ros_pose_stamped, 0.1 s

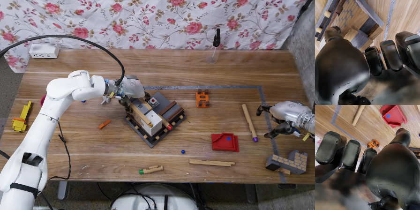R 468 -382 271, -3 26 -97, -99 -11 0, 69, tips -6 -132 242, -7 -216 242, 9 -150 145, 31 -152 139, 49 -153 126. L 599 85 164, -2 -2 -100, 69 -73 0, 66, tips -40 134 229, -40 213 227, -17 159 128, 3 163 122, 21 171 111. Camera 109 -12 1041, 49 1 -87, 2 -100 0
right_pose: {position: {x: 0.4677, y: -0.3824, z: 0.2707}, orientation: {x: -0.738, y: 0.662, z: 0.097, w: 0.089}}
right_gripper: {position: 0.0695}
right_thumb: {thumb_x: -0.0057, thumb_y: -0.1320, thumb_z: 0.2420}
right_index: {index_x: -0.0065, index_y: -0.2164, index_z: 0.2420}
right_middle: {middle_x: 0.0090, middle_y: -0.1496, middle_z: 0.1449}
right_ring: {ring_x: 0.0306, ring_y: -0.1523, ring_z: 0.1386}
right_little: {little_x: 0.0494, little_y: -0.1526, little_z: 0.1259}
left_pose: {position: {x: 0.5985, y: 0.0854, z: 0.1639}, orientation: {x: 0.929, y: 0.371, z: -0.015, w: 0.005}}
left_gripper: {position: 0.0657}
left_thumb: {thumb_x: -0.0399, thumb_y: 0.1344, thumb_z: 0.2292}
left_index: {index_x: -0.0400, index_y: 0.2131, index_z: 0.2267}
left_middle: {middle_x: -0.0170, middle_y: 0.1587, middle_z: 0.1279}
left_ring: {ring_x: 0.0031, ring_y: 0.1626, ring_z: 0.1222}
left_little: {little_x: 0.0206, little_y: 0.1709, little_z: 0.1108}

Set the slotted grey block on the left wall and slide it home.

right_pose: {position: {x: 0.4678, y: -0.3824, z: 0.2707}, orientation: {x: -0.738, y: 0.662, z: 0.097, w: 0.089}}
right_gripper: {position: 0.0713}
right_thumb: {thumb_x: -0.0056, thumb_y: -0.1324, thumb_z: 0.2420}
right_index: {index_x: -0.0064, index_y: -0.2162, index_z: 0.2420}
right_middle: {middle_x: 0.0091, middle_y: -0.1496, middle_z: 0.1450}
left_pose: {position: {x: 0.6006, y: 0.0853, z: 0.1661}, orientation: {x: 0.928, y: 0.373, z: -0.013, w: 0.007}}
left_gripper: {position: 0.0708}
left_thumb: {thumb_x: -0.0403, thumb_y: 0.1333, thumb_z: 0.2292}
